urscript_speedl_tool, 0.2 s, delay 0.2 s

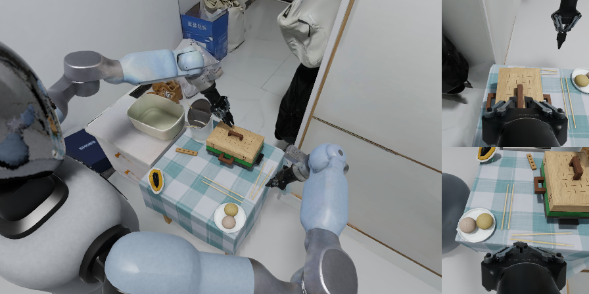R 169 888 525, -45 87 23, 45 0 89, 1. L 40 812 768, 51 82 -27, -46 0 -89, 18. Camera 1001, 0 78 62, 100 0 0

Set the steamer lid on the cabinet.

speedl(in_tool([0.000, 0.000, 0.000, 0.00, 0.00, 0.00]), a=5) # right
rq_move(250) # right
speedl(in_tool([-0.001, 0.002, 0.078, 0.00, 0.00, 0.00]), a=5) # left
rq_move(157) # left
